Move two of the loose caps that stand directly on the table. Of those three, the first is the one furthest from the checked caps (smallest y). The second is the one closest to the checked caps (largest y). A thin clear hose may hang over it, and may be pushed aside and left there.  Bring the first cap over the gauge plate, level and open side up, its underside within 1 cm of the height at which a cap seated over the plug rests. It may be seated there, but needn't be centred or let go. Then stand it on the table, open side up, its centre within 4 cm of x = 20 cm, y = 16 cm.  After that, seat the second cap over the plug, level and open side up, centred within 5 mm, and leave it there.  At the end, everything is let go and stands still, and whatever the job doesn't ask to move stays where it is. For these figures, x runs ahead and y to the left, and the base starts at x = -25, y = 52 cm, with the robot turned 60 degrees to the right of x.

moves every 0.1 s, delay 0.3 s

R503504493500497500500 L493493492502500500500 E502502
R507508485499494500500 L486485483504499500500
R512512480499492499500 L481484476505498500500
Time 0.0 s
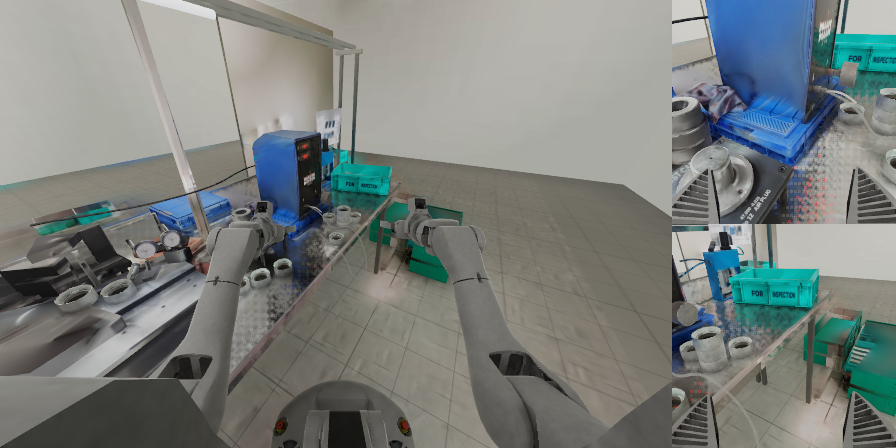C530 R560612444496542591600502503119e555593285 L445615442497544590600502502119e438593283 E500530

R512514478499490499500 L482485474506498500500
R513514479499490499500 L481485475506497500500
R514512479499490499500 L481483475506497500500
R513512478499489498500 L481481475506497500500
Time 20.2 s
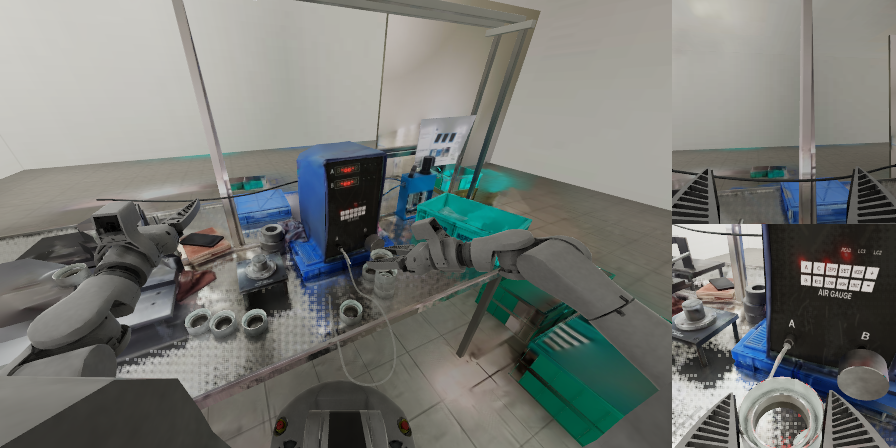C529 R529608392436549559567499574080e604583263 L396557384476491597597500525119e436593222 E500530

R475498494
R474496494500502501490
R469498494
R462497491500502500490
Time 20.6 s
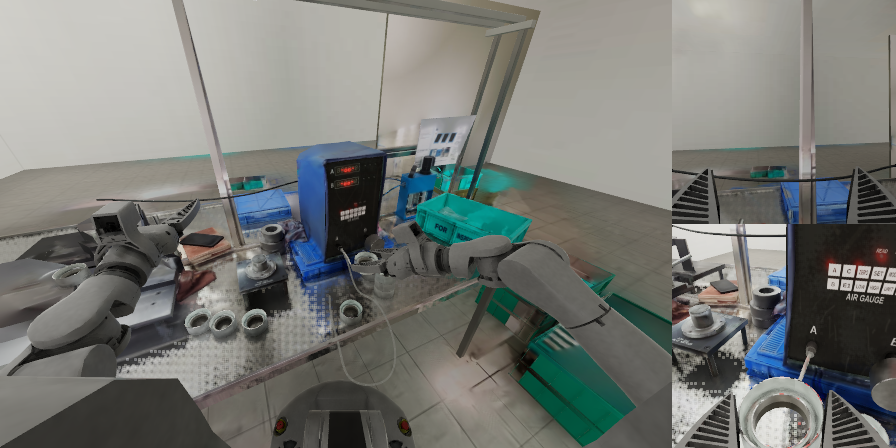C529 R517608389437549561569500572080e597587263 L396557384476491597597500525119e436593222 E500530

R475496495
R474495495501501501490
R469498496501502500490
R462497493500502501490
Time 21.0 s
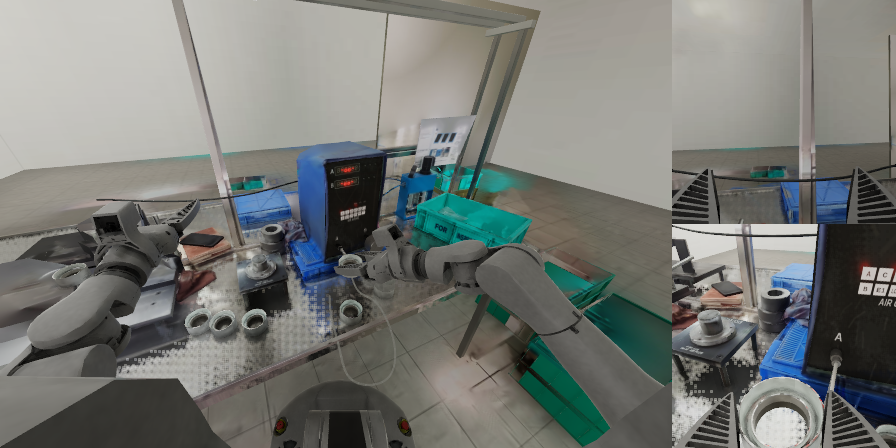C529 R504608386440549563572499569080e588592264 L396557384476491597597500525119e436593222 E500530

R475495497
R474496499500502501490
R469498499
R461497497500501500490e475503507
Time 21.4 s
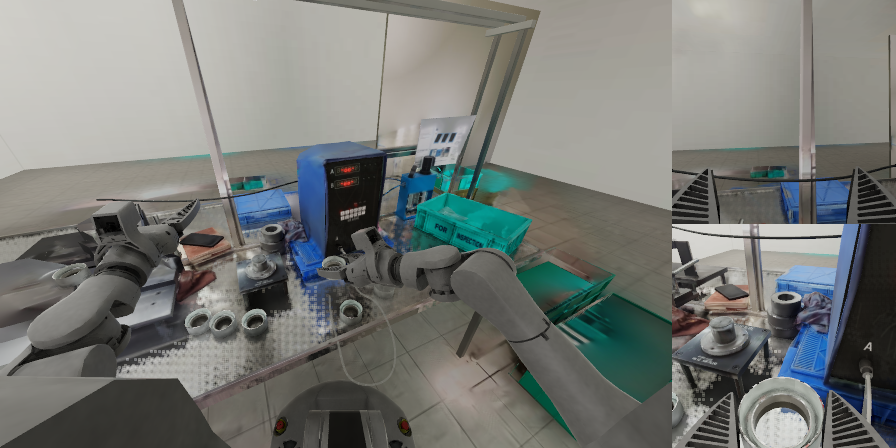C529 R493608384440548564573500568080e579594265 L396557384476491597597500525119e436593222 E500530

R476496500e486500507
R475496502501501501490
R469499504
R462497503501502501490
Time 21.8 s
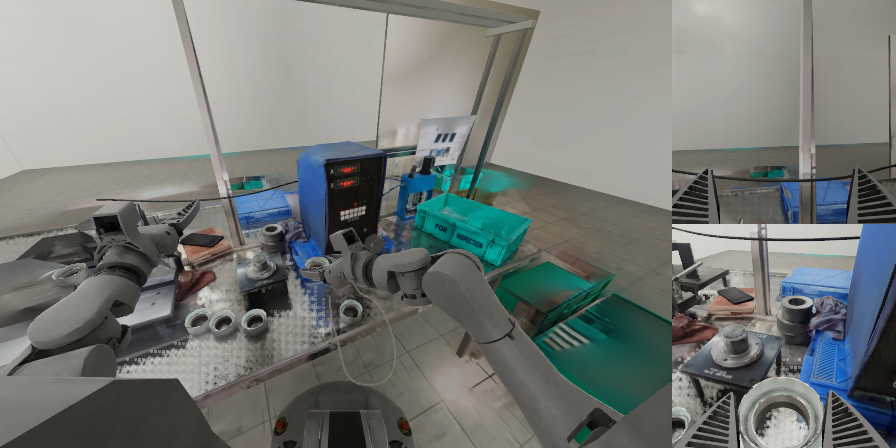C529 R480608384443548566575499566080e569595267 L396557384476491597597500525119e436593222 E500530

R475495505
R474495507e485496512
R470496512e484494516
R464495513
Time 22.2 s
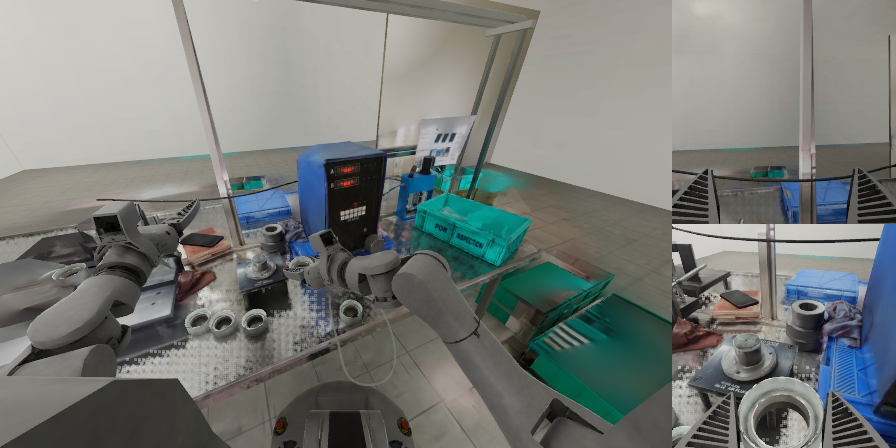C529 R469608385444548568577499564080e561595270 L396557384476491597597500525119e436593222 E500530

R475494510502500501490
R477495514
R474497519502500500490
R469496522
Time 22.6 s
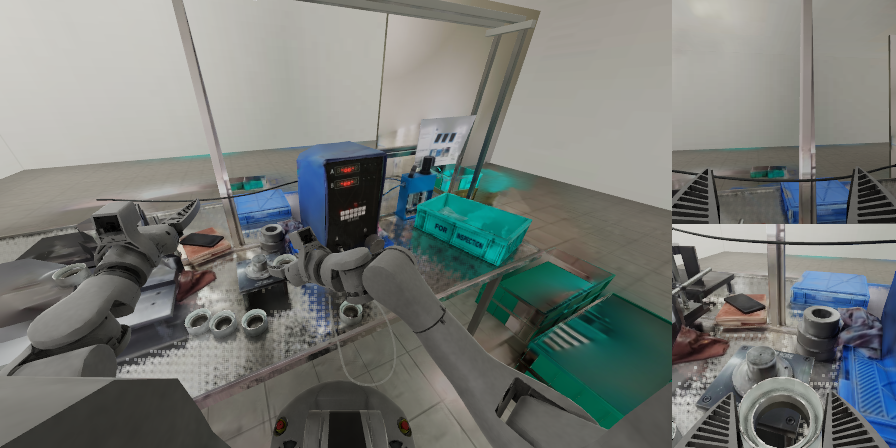C529 R457608389444547568577498564080e554593275 L396557384476491597597500525119e436593222 E500530

R479494516502499501490
R479494517
R476497518502499501490
R475496517
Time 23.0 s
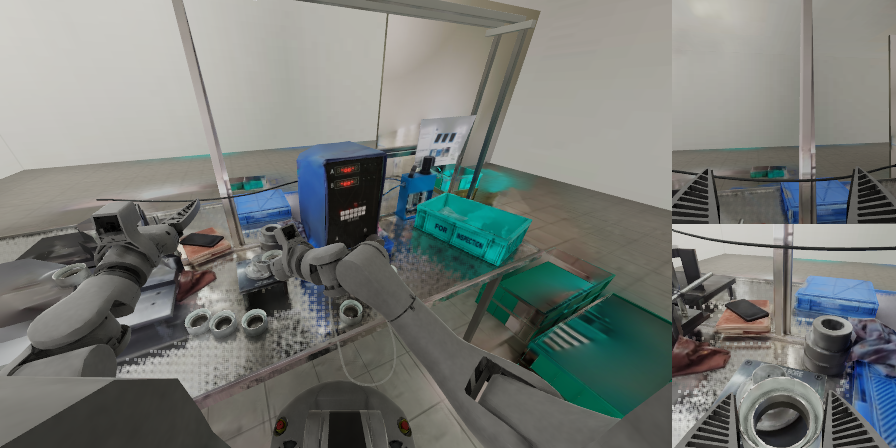C529 R448608396444546569576497565080e548590280 L396557384476491597597500525119e436593222 E500530

R485496511
R488497509
R487499509501499500490
R487499509
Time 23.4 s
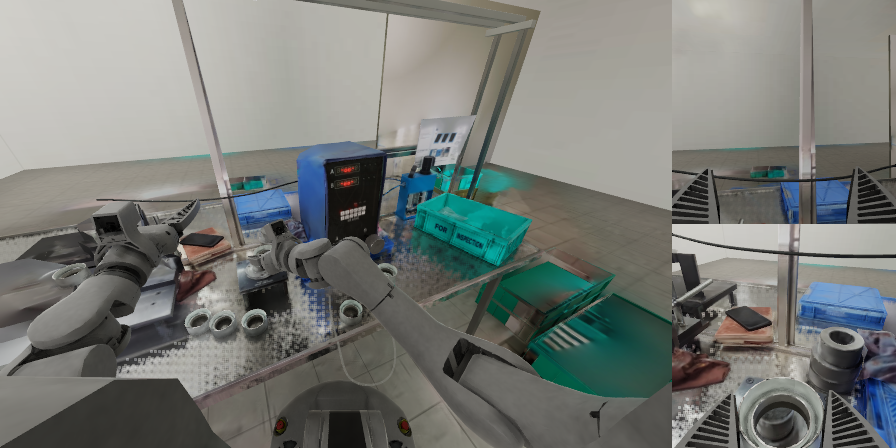C529 R441608401443545569576496565080e544587283 L396557384476491597597500525119e436593222 E500530

R489498508
R491498506
R493500504
R495502504500499500490
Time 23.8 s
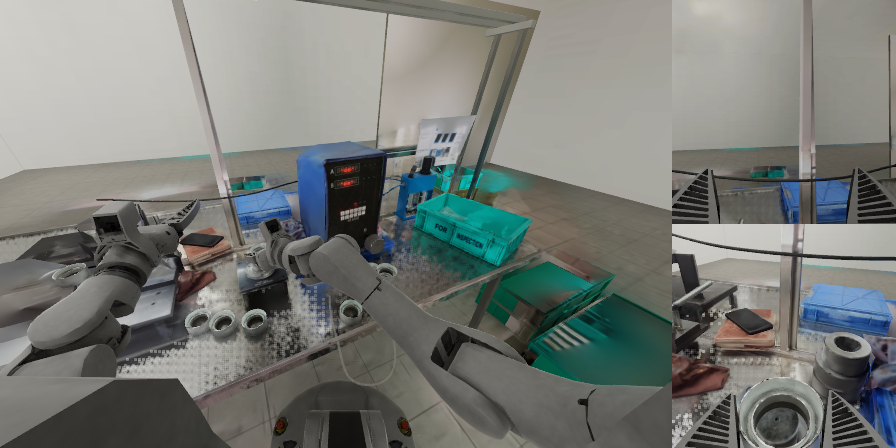C529 R437609404443545569576496565080e541585286 L396557384476491597597500525119e436593222 E500530

R495503504
R496502504
R496501503499500500490
R497500502
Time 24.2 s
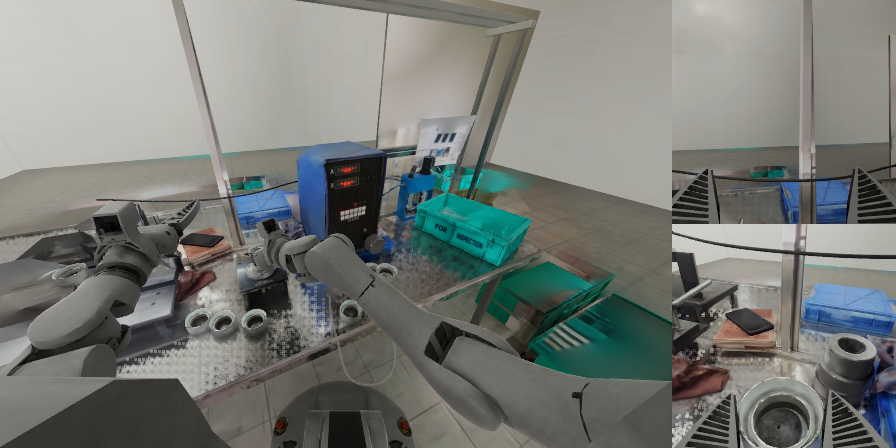C529 R435610406443545569575496566080e539583287 L396557384476491597597500525119e436593222 E500530

R498498501
hold
hold
hold
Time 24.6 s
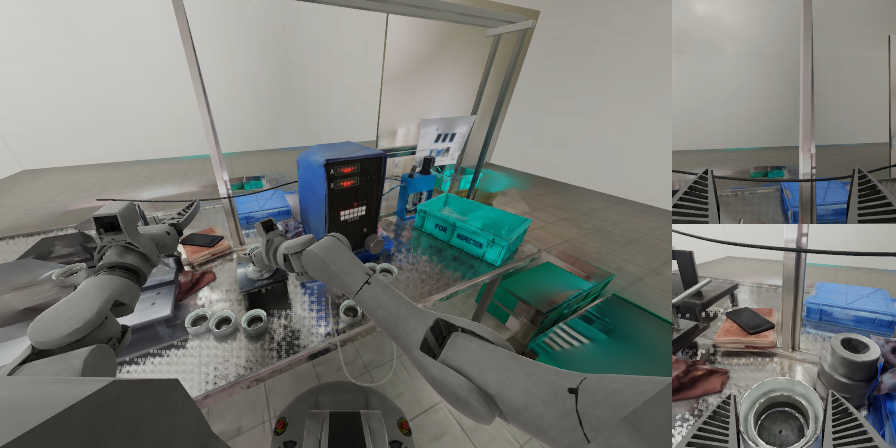C529 R434611406443546568575496566080e538582288 L396557384476491597597500525119e436593222 E500530

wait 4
R498501501
R496502503499500499490
R495502504
R497503502
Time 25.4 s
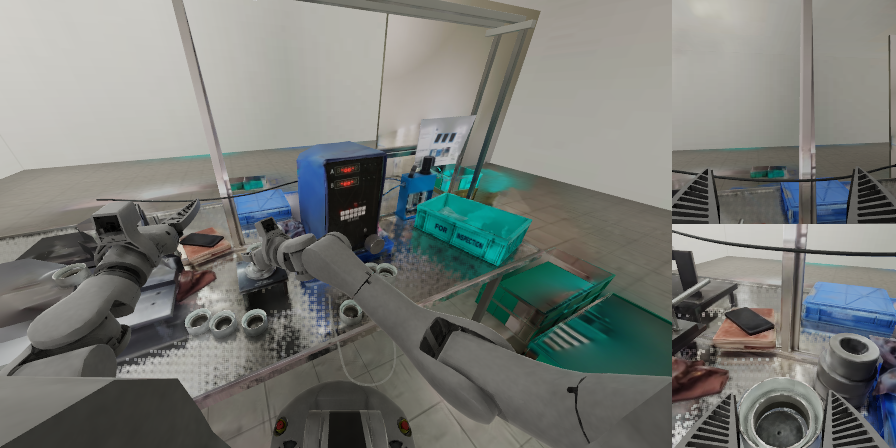C529 R434611407443546568575496566080e538582288 L396557384476491597597500525119e436593222 E500530

R499505500499500499490
R499504500
R499505500
R500506500499500499490
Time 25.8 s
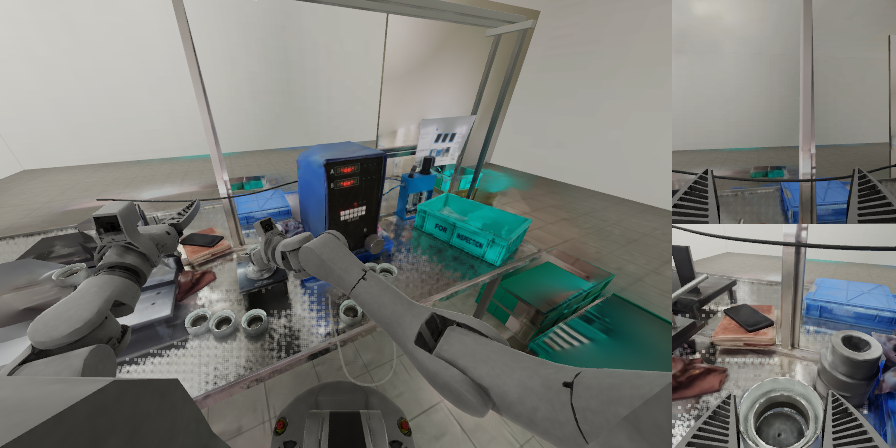C529 R433613408444548568575496566080e537581289 L396557384476491597597500525119e436593222 E500530

R499504499e503498505
R498505499e504500504
R502506503
R502505502500501501490
